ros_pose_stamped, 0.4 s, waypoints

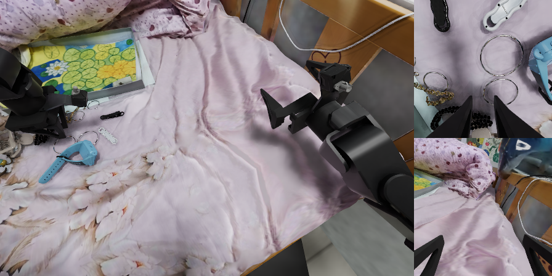R 492 -131 140, 91 42 -5, 41 -85 33, 99. L 446 375 26, -5 1 -100, -97 -22 4, 27. Base. Camera 218 27 401, 48 0 -87, 0 -100 0
right_pose: {position: {x: 0.4922, y: -0.1307, z: 0.1402}, orientation: {x: -0.672, y: -0.271, z: -0.688, w: 0.032}}
right_gripper: {position: 0.0993}
left_pose: {position: {x: 0.4456, y: 0.3751, z: 0.0257}, orientation: {x: 0.781, y: -0.624, z: -0.022, w: 0.009}}
left_gripper: {position: 0.0269}
base: {forward: 0.0000, left: 0.0000, turn_left: 0.000}

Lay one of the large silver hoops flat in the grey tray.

right_pose: {position: {x: 0.4925, y: -0.1309, z: 0.1400}, orientation: {x: -0.672, y: -0.271, z: -0.688, w: 0.033}}
left_pose: {position: {x: 0.4430, y: 0.3779, z: 0.0102}, orientation: {x: 0.780, y: -0.626, z: -0.023, w: 0.008}}
left_gripper: {position: 0.0271}
base: {forward: 0.0000, left: 0.0000, turn_left: 0.002}
